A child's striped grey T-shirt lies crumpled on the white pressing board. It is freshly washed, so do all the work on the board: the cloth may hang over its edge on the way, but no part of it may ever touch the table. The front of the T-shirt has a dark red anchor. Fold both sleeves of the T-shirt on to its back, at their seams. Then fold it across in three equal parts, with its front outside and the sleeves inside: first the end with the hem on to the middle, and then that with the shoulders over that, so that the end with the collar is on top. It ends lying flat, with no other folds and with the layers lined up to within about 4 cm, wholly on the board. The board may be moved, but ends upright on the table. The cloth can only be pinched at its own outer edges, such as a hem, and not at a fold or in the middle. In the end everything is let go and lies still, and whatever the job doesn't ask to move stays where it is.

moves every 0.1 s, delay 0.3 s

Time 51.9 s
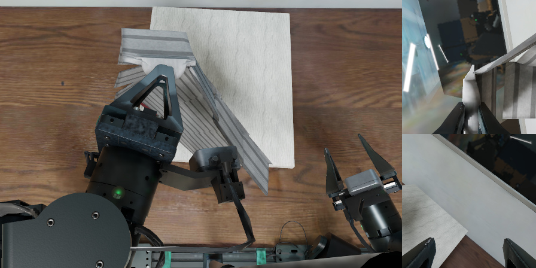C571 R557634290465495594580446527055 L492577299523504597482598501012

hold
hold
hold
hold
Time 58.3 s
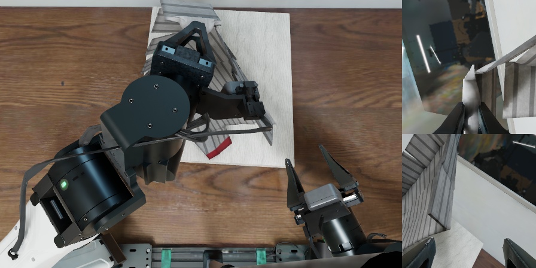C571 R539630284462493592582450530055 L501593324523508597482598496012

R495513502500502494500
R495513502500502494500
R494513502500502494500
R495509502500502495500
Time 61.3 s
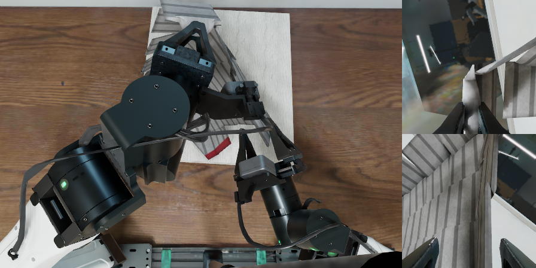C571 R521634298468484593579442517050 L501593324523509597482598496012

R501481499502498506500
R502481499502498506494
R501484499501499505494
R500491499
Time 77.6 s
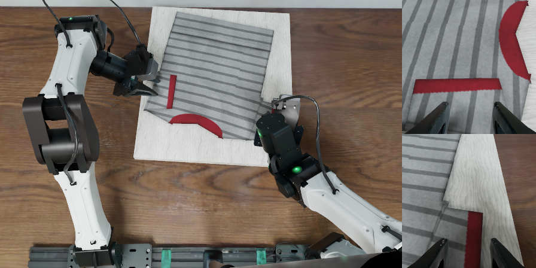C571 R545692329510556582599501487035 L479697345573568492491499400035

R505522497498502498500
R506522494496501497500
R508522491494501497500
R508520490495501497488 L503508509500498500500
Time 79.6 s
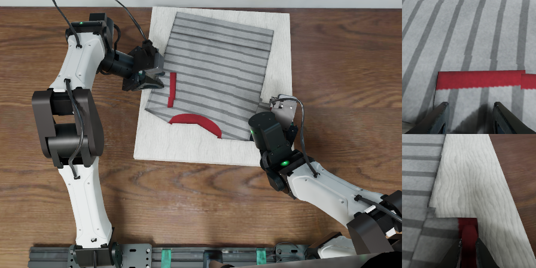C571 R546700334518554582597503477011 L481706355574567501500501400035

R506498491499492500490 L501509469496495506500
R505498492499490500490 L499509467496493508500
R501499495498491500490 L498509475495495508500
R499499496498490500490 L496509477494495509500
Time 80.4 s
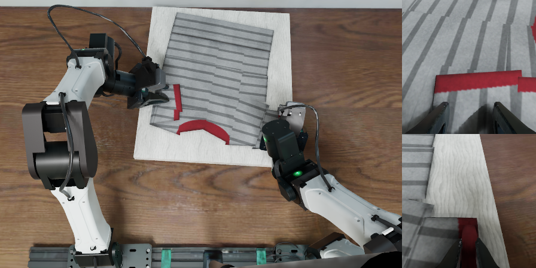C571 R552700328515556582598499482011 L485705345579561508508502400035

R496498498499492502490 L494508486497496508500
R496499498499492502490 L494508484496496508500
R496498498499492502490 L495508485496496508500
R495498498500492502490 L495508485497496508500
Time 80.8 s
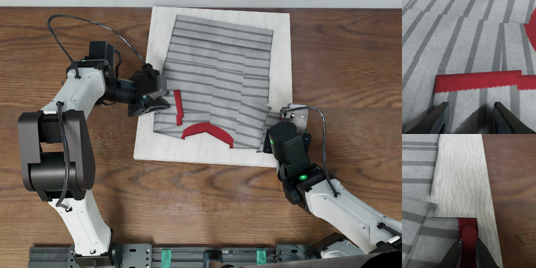C571 R552700327512556582599499487011 L485705341578561510512501401035

R495498498500492502490 L495508485497496509500
R495498499500493502490 L495508488497497509500
R494498500499494502490 L494508491497498509500
R494498501500495502490 L494508493497498508500
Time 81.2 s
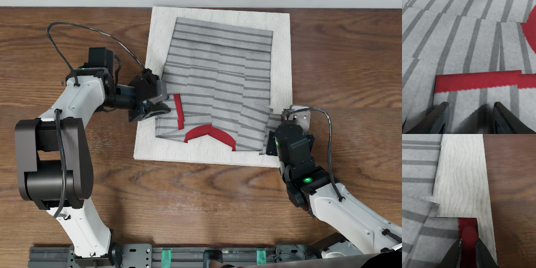C571 R553700326509556582599499490011 L486705338578561512515500401035

R494498501500496502490 L494508493498498508500
R494498501500496502490 L494508493498499508500
R495498501500496501490 L494508493498499508500
R496498501 L494508494498499508500
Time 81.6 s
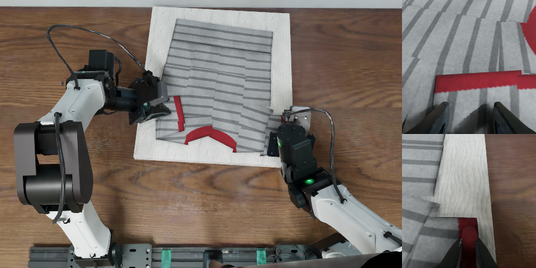C571 R553700326507556582600499492011 L486705337578562512516499401035

R498498501 L494508494498499508500
R499498501 L494508494498499508500
L494508494498499508500
L494508494498499508500
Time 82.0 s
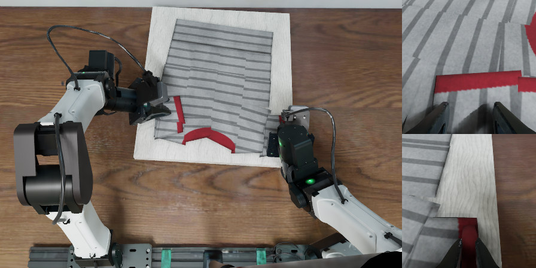C571 R552700326504557582600500496011 L486705337578562513517499401035

L494508494498499508500
L494508494498499508500
L494508494498499508500
L494508494498499508500
L494508494498499508500
L494508494498499508500
L494508494498499508500
R501499498 L492508487498499505500
R502499496 L490508481497499501500
R502499495 L489508476497499498500
R502499494 L488508474497500497500
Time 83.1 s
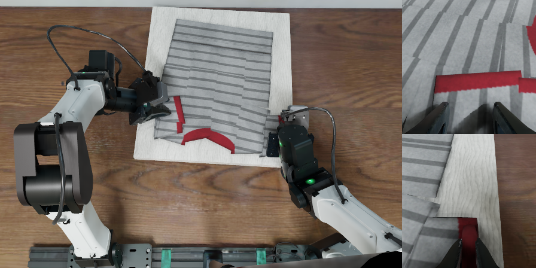C571 R552700326503557582600500496011 L486705337578562513517499401035

R502499493 L489507474497500496500
R502499493 L489507474497500496500
R498487498497501493490 L490507480
R494474503494502486490 L491507487498500504500
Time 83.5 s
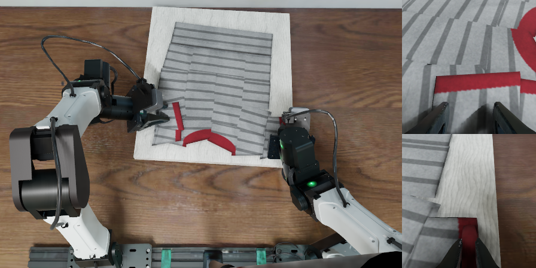C571 R552700324503557582600500496011 L485705331583555512516497401036

R489461510494503481490 L492508491499500507500
R486454516497503480490 L492508493499499507500
R480448520501504479490 L492508494498499507500
R476449520503505478490 L492508494498499507500
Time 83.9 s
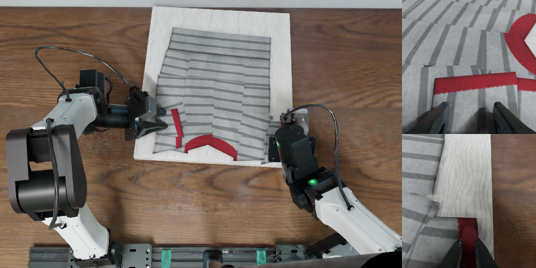C571 R552699321509565575599490497010 L485704327587549511515494401036

R472454519504506478490 L492508495499499508500
R472458519505508478490 L492508495499499508500
R468464519507508479490 L492508496498499507500
R465470520508507480490 L492508497499499507500
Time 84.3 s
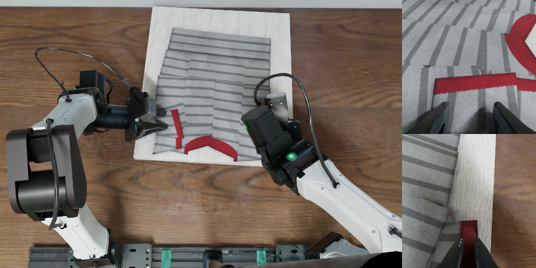C571 R545689323525570567593464502010 L485704327587548510515494401036

R460479520509506481490 L492508497499499508500
R457485520510506482490 L492508497499499507500
R467487517512505489490 L493508498499499507500
R470495516513504493490 L493507498499499507500
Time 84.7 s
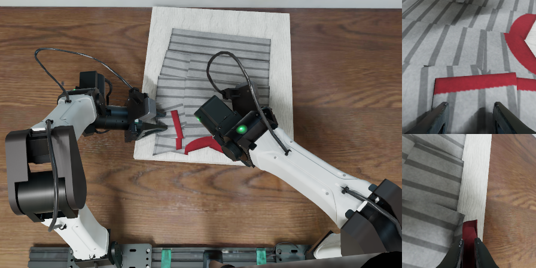C571 R536684326547565560579439504010 L485704326587548510515494401036

R471499515512504494490 L493507498499499507500
R478508512511502496490 L493508498499499507500
R489515508511501499490 L493507498499499506500
R501514505510500501490 L493507498499499506500
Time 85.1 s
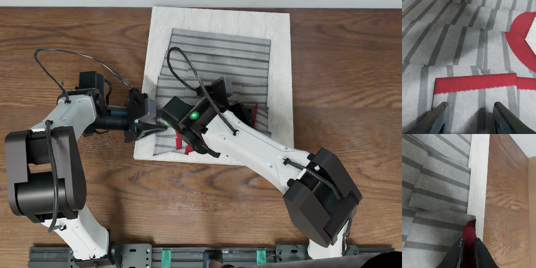C571 R527686329560556558567426501010 L484704326587549511515494401036

R507517502507500499490 L493507498499499506500
R503508502506499500514 L493507498499499506500
R495497504507498503508 L493507498499499506500
R491491506508498506523 L494507498499499506500
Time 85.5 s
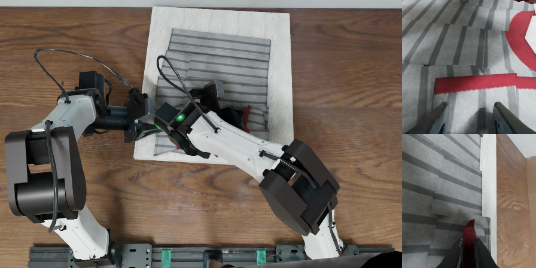C571 R524693331562552559566425497010 L484704326586549511516494401036

R489488506507498507515 L494507498499499506500
R486475505509497513508 L492495499499499506500
R483463505510496519500 L491483500499500506500
R491466512506489517500 L485473507501500506500
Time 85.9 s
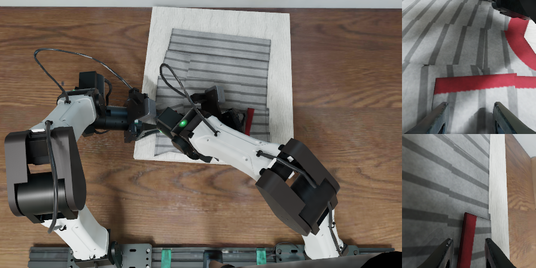C571 R524697331560552561568427496031 L484704326586549511516494401036

R500477519501482512500 L480465519507500506500
R510490518494479503500 L487468537515501507500
R514497516491479497500 L498476550520503509500
R508498514492479497500 L506483552518504511500
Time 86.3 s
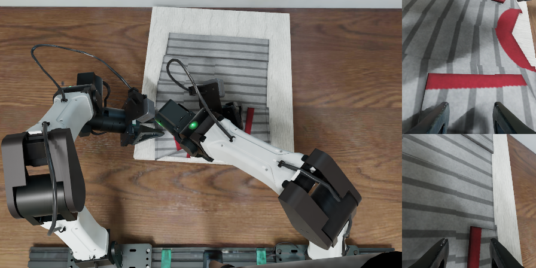C571 R519690334544557569582444493034 L482702322584554505516483403036

R505496514493478499500 L511489551514504511500
R505494515494479500500 L512491551513503511500
R504493515495479501500 L511491551513502511500
R503493515495479502500 L512490551513502511500
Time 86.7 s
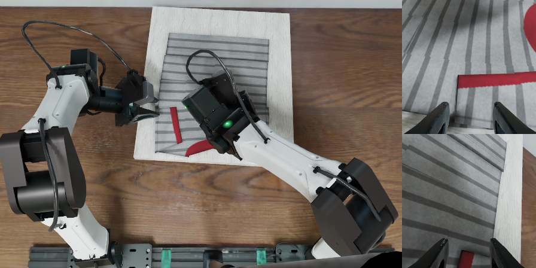C571 R524690340529563572584447512034 L480698334578562510514499401036

R502494515496479503500 L512489552513502512500
R501493516496479504500 L512489552514503512500
R500493516497479504500 L512489552514503512500
R499492516497479505500 L512489551514503512500
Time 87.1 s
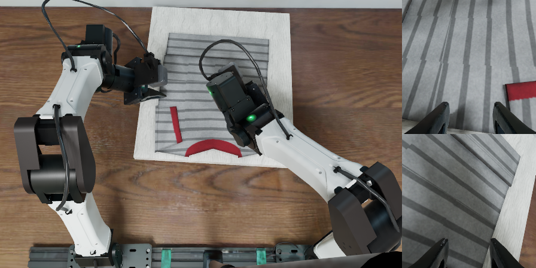C571 R528691344515568572581450531034 L483700348570570514509511401036

R498491516498479506500 L512489550513503511500
R498490517498478506500 L512489550513503511500
R497488520499478507500 L512489551514504512500
R495486522500478507500 L512489549515504512500
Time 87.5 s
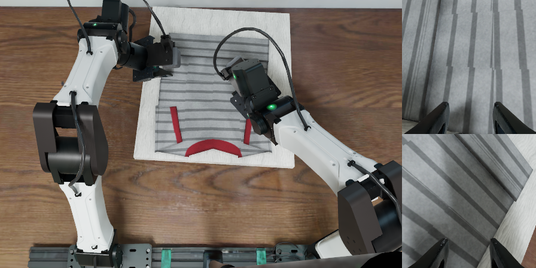C571 R531692348502573569576455546034 L486700362561577520504522402036

R495486527499476507500 L509489534513504508500
R496491528497473507500 L506489520509503504500
R498493530497471508500 L503488511506502501500
R498492530498470509500 L504487510506502499500
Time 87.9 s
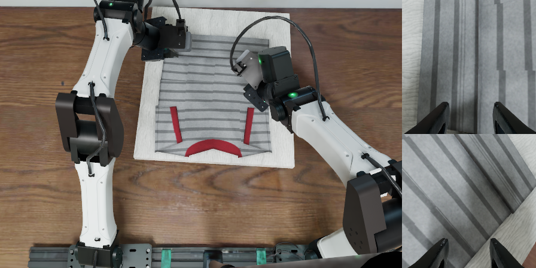C571 R535692352485576563568462563034 L489701378550583526497531405036

R497490530498469510500 L505488508506502498500
R497489530499468510500 L505488507505502498500
R493487523503476508500 L505489506505502498500
R493487522505478508500 L504491505503501498500
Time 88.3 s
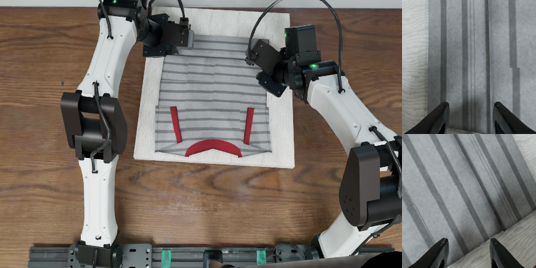C571 R540693359466581549554474580034 L489701380547584528495534406036

R494488519503479507500 L504495502
R499490524503481507500 L504497501
R500493519504486506500 L503500498
R498493517504488505500 L502501498
